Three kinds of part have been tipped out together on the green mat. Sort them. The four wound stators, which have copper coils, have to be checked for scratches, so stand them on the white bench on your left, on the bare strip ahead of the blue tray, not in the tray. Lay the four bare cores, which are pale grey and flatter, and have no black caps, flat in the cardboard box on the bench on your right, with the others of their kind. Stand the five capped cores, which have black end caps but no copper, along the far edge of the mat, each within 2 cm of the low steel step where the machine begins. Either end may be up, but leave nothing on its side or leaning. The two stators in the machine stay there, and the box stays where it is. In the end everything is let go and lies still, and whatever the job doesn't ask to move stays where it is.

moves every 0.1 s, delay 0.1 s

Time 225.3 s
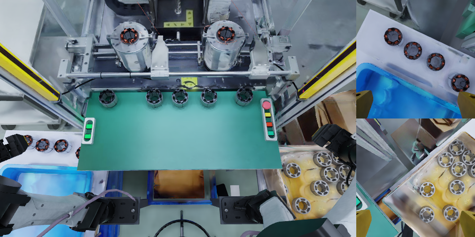C571 R610652281528591532575500434086 L364669283482589542589497545084

L552466487498482499500
L551467486498482499500
L550468486498482499500
L548469486498482499500
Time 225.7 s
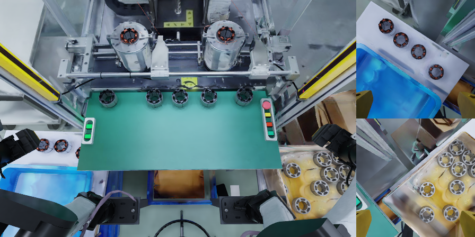C571 R610652281528591532575500434086 L383655281477589539582497556084

L529483489498485499500
L509497492498489500500
L499508493496492498500
L499511493495495498500
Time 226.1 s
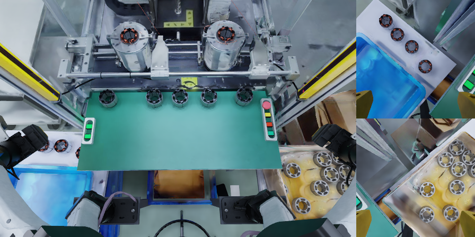C571 R610652281528591532575500434086 L390648279472588539577496564084

L500510495495497498500
L500510495496498498500
L500509496496498498500
L500507497497499499500
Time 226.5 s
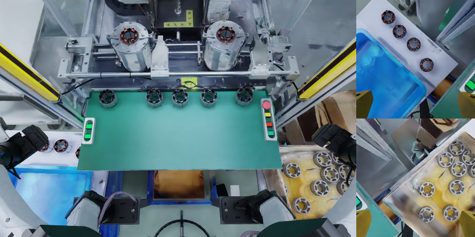C571 R610652281528591532575500434086 L390649279472589536575497566084

L500503498
hold
hold
hold
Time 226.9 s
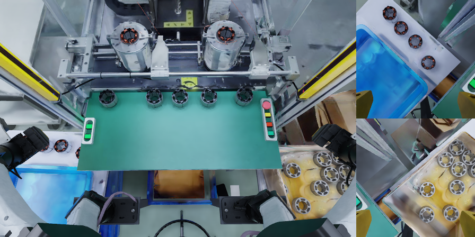C571 R610652281528591532575500434086 L390650278472590534575498567084

hold
hold
hold
hold
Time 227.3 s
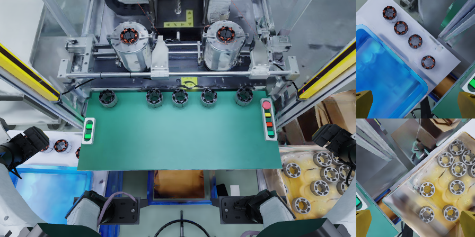C571 R610652281528591532575500434086 L390650278472590534575498567085

hold
hold
hold
hold
